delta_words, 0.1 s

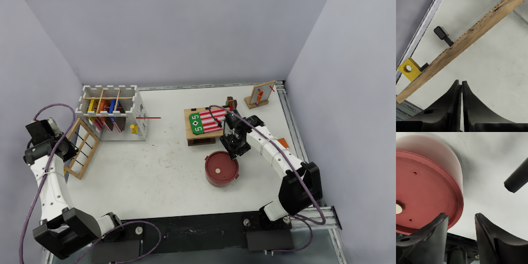R 156 860 370, -9 98 15, 87 0 49, 32. L -505 782 342, -35 82 45, 78 0 62, 0. Camera 995, -1 87 49, 100 1 0

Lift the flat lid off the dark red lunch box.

R left 3 down 6 away 7 tipaway 2 open 1 L tipaway 0 open 1
